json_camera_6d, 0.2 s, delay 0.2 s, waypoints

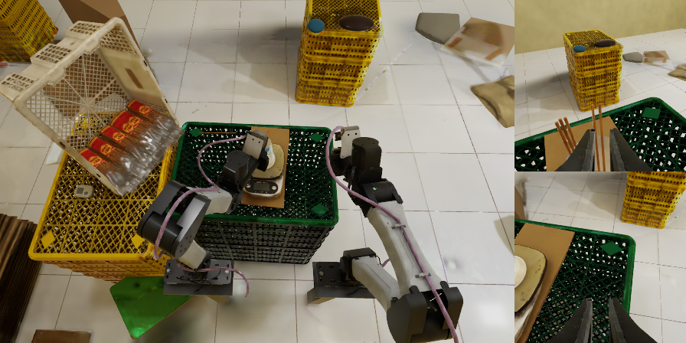R 233 -59 860, -12 -46 88, 99 -13 6, 11. L 20 -100 931, 46 -72 52, 89 40 -22, 10. Camera 958, -1 -46 -89
{"right": {"position": [0.233, -0.059, 0.860], "rotation": [-0.086, -0.876, -0.474, 0.989, -0.132, 0.065], "gripper": 0.011}, "left": {"position": [0.020, -0.100, 0.931], "rotation": [0.054, -0.563, -0.825, 0.888, 0.405, -0.218], "gripper": 0.010}}

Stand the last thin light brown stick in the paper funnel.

{"right": {"position": [0.232, -0.059, 0.861], "rotation": [-0.092, -0.870, -0.484, 0.988, -0.141, 0.067], "gripper": 0.011}, "left": {"position": [-0.016, -0.074, 0.918], "rotation": [0.123, -0.580, -0.805, 0.863, 0.463, -0.201], "gripper": 0.050}}
